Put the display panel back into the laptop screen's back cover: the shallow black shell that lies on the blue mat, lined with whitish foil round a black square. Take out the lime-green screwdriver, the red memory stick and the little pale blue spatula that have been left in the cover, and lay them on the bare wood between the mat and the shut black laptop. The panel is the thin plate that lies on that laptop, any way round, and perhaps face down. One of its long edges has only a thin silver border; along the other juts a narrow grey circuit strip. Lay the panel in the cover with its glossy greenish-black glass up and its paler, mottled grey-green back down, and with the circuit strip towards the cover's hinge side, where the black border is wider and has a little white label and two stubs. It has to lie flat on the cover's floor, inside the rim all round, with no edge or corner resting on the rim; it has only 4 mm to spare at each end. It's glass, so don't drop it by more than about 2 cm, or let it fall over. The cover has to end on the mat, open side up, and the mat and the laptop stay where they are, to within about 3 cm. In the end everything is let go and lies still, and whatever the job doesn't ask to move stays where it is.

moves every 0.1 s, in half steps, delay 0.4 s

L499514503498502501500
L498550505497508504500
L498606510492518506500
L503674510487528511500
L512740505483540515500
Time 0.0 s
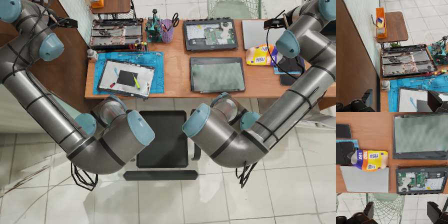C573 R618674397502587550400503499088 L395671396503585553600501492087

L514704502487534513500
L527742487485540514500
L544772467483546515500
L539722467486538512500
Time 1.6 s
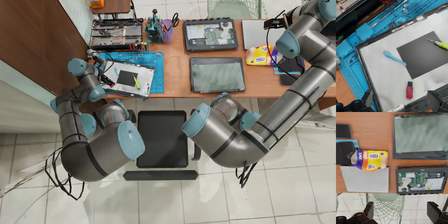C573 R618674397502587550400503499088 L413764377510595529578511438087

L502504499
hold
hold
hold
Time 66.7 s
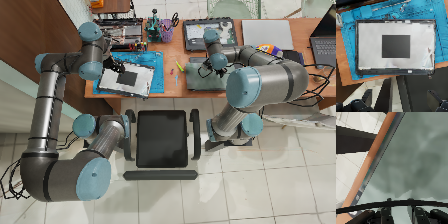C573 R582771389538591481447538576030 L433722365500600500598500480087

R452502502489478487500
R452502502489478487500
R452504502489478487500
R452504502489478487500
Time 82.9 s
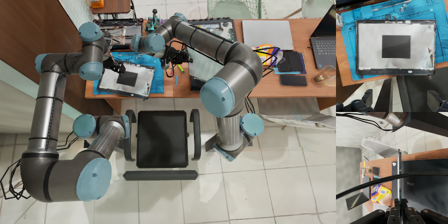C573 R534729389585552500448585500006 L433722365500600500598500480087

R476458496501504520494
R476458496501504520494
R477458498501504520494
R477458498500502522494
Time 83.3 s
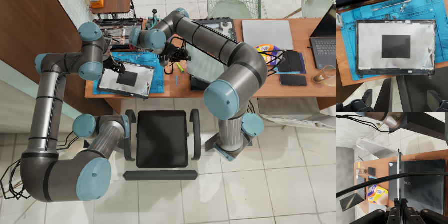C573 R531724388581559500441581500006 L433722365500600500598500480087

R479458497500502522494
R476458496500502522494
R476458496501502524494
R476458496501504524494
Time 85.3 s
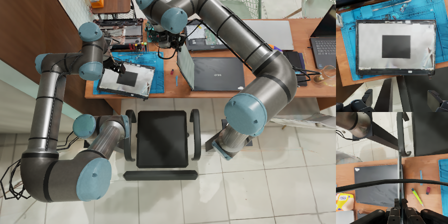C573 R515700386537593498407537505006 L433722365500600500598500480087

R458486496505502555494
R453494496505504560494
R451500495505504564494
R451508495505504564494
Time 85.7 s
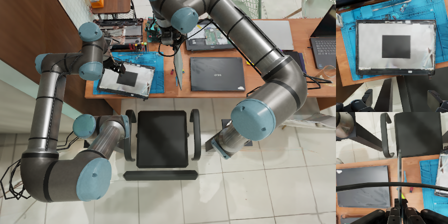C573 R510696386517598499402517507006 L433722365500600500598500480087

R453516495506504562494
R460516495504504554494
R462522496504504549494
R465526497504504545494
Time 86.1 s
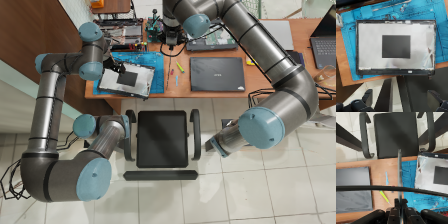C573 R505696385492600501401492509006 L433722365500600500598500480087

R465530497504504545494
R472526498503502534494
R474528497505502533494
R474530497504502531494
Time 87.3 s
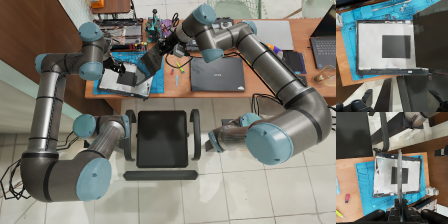C573 R493706384445583507417445510006 L433722365500600500598500480087

R474542497502502526494
R476542496503502523494
R476542496503502523494
R476542496503502523494
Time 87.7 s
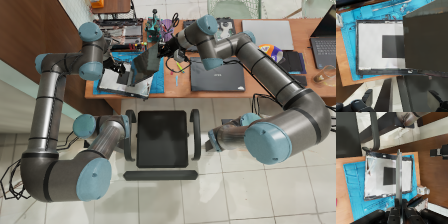C573 R490710384436576509424435510006 L433722365500600500598500480087

R476544496502502521494
R476542496502502521494
R476542496502502521494
R478542495502502521494
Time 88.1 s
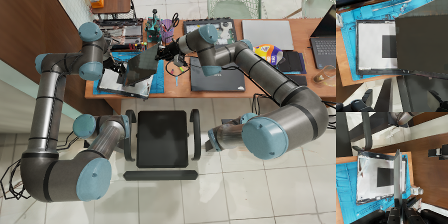C573 R487715383429569511431428509006 L433722365500600500598500480087

R478544495503502519494
R479542497503502519494
R479544497503502519494
R478544495502502517494
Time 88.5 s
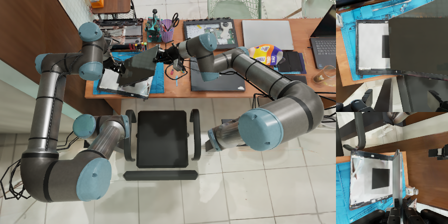C573 R484720383423563512438422509006 L433722365500600500598500480087

R478544495502502517494
R477542494502502517494
R477542494502502517494
R477542494502502517494
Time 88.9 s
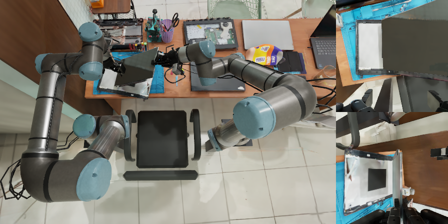C573 R481725383418556514444417508006 L433722365500600500598500480087

R477544494502502517494
R478542495501502515494
R482534495501502511494
R485530496501502511494
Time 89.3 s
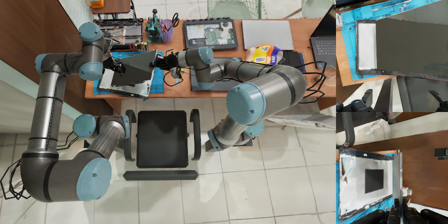C573 R478730383415550515450414508006 L433722365500600500598500480087

R485530496501502511494
R487528495501502511494
R487528495500500509494
R487528495500500509494
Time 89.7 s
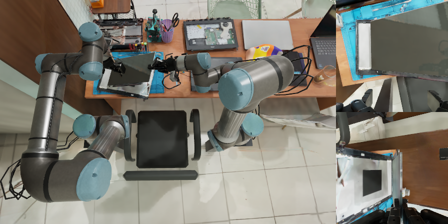C573 R476735382412545516455411507006 L433722365500600500598500480087

R487526495500500509494
R489522496501500506494
R489518496501500506494
R490516498
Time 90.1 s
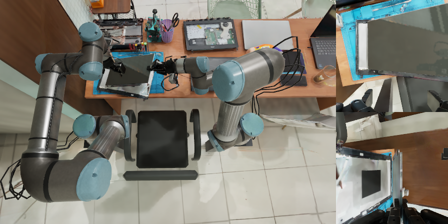C573 R474738382411542517459409507006 L433722365500600500598500480087

R490516498500500504494
R492514497
R492514497500500504494
R492512497
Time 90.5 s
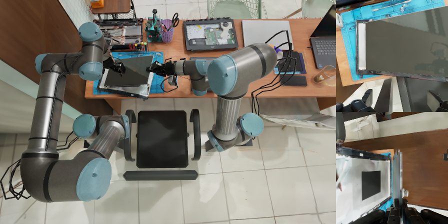C573 R473741382410539518461408507006 L433722365500600500598500480087

R494512496500502504494
R495510498
R495510498
R496510500
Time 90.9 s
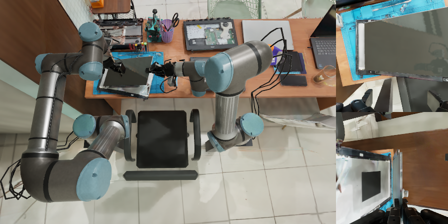C573 R472742382409538518463407507006 L433722365500600500598500480087

R496508500499500503494
R496508500
R496508500
R496508497500500504494
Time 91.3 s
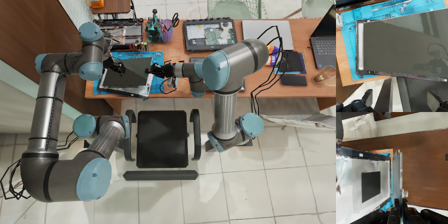C573 R471743381409537518464407507006 L433722365500600500598500480087

R496508497
R496508497
R495508498
R495508498
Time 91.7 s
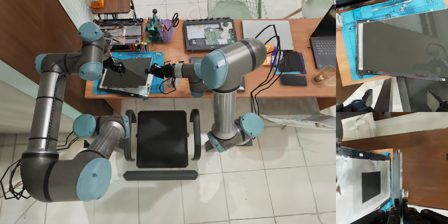C573 R471744382409536518465407507006 L433722365500600500598500480087

R496506497
R497504499
hold
hold
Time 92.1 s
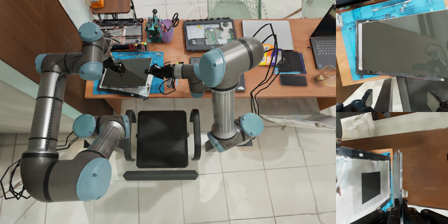C573 R470745381408535519466406507006 L433722365500600500598500480087

hold
R493512504
R487520504501502502494
R481526507
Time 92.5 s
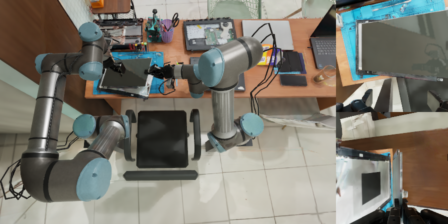C573 R470746381408535519466406507006 L433722365500600500598500480087

R479532506
R477536507
R485542505500500496494
R492546502497500490494
R498536501497500490494
R504538500497500486494
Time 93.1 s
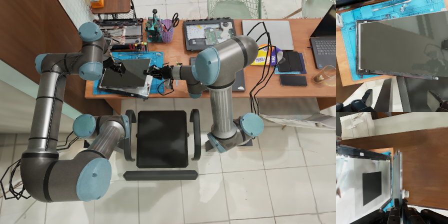C573 R468749382408534519467406507006 L433722365500600500598500480087

R508540498496500482494
R508532498497500486494
R510534497496500484494
R512538496496500482493
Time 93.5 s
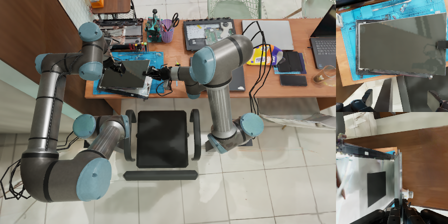C573 R467754383409537519464407507006 L433722365500600500598500480087

R512542496495500480492
R513546496496500478492
R512548496495500476491
R512550496495500476490
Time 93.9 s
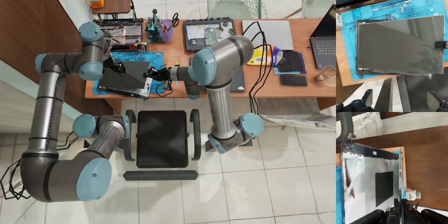C573 R468758382412543519458410508008 L433722365500600500598500480087

R512550496495500476489
R512550496495500476488
R510548497496500478487
R508546498496500478486
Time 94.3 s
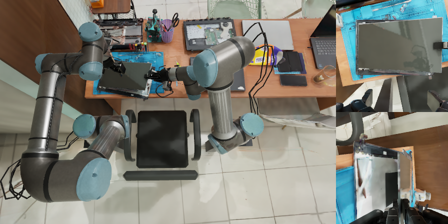C573 R469763382416551518450414510012 L433722365500600500598500480087

R506542499496500482485
R506538499497500486484
R504532498498500492484
R504528498
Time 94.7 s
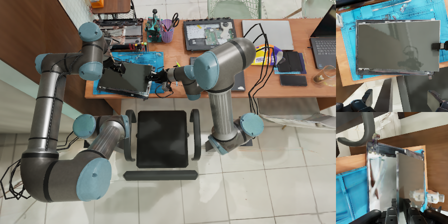C573 R470769382421559517442420512016 L433722365500600500598500480087

R504522498
R502514499
R502508499
R502506499
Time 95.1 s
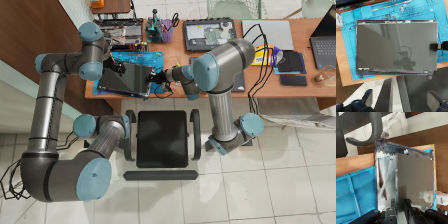C573 R471773382424563516438423513018 L433722365500600500598500480087

R502504499499500498514
R502504499499500498506
R502502499499500498506
R500502500499500498506
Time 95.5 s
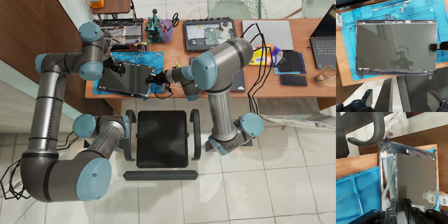C573 R471775382425564516438423513018 L433722365500600500598500480087

R500500500500500500506
hold
R498496501
R498496501
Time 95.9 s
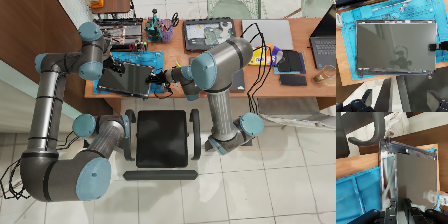C573 R471775382425564516437423513028 L433722365500600500598500480087

R498496501
hold
hold
hold
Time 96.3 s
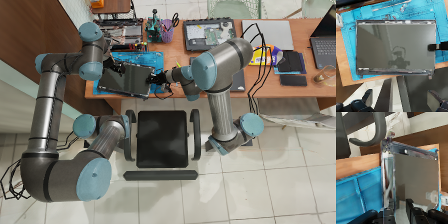C573 R471775382425564516437423513024 L433722365500600500598500480087

hold
R504498500
R508496498
R513494498
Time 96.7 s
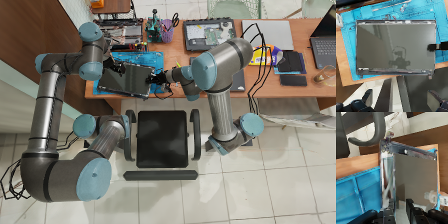C573 R471775382425564516438423513024 L433722365500600500598500480087

R516494496
R520490495
R524488495
R528482493
R530478494
R532474493
R532470493
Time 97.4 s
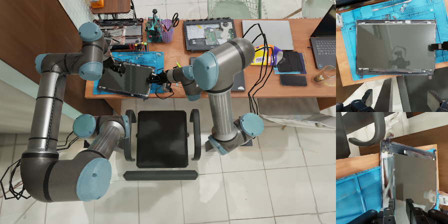C573 R473774381425564516438423513024 L433722365500600500598500480087

R530466492
R528464493
R526462494499500498514
R523460493499500498514
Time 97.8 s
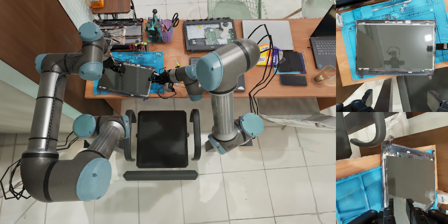C573 R476771381425564516438423513024 L433722365500600500598500480087

R520458495499500498540
R518456496499500498540
R513468496500500500540
R510478497500500500540
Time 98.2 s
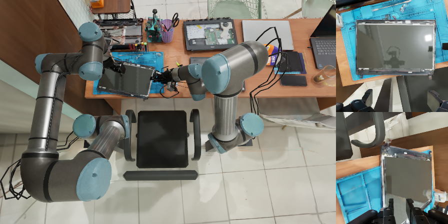C573 R479766380425564516437423513024 L433722365500600500598500480087

R505490497500500500540
R504496498500500500525
R502500499499500498520
R502500499499500498513
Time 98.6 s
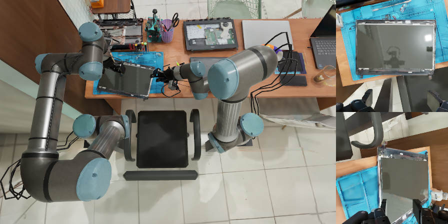C573 R481761380425564516437423513062 L433722365500600500598500480087

R502502499499500498505
hold
hold
hold
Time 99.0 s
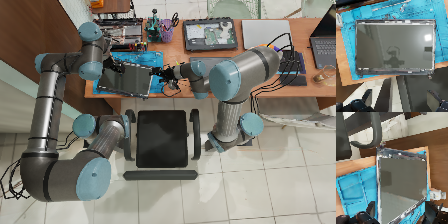C573 R481760379425564516437423513087 L433722365500600500598500480087

hold
hold
hold
hold
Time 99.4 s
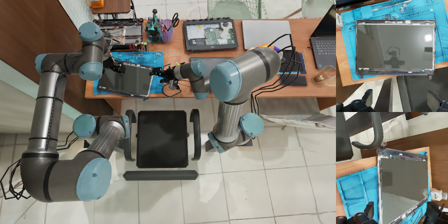C573 R481761379425565516437424513087 L433722365500600500598500480087

hold
hold
hold
hold
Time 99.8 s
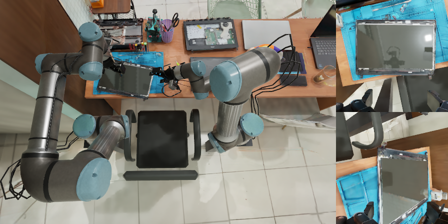C573 R481761379425565516437424513087 L433722365500600500598500480087

hold
hold
hold
hold
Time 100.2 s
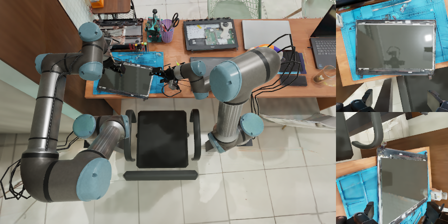C573 R481761380425564516437424513087 L433722365500600500598500480087

hold
hold
hold
hold
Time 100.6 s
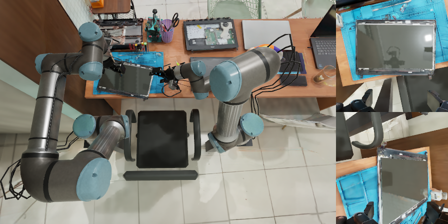C573 R481761379425564516437424513087 L433722365500600500598500480087

done
